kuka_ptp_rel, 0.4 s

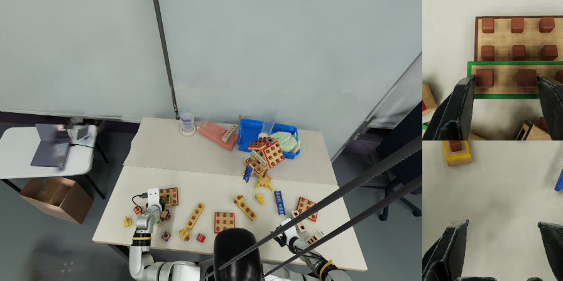R joints 46 -84 -8 -25 62 4 8, 221 -241 53, 67 30 -68, 46 -88 6, 57. L joints -16 56 10 -1 -71 64 20, 330 314 63, 69 14 -71, 18 -98 -2, 45. Camera -103 78 1016, 66 -1 -75, 2 -100 3

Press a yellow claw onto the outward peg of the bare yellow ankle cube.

R: PTP_REL {A1 7.51, A2 8.56, A3 -5.57, A4 10.00, A5 -4.56, A6 -9.92, A7 14.84}
R: GRIP(55.2)
L: GRIP(0.0)
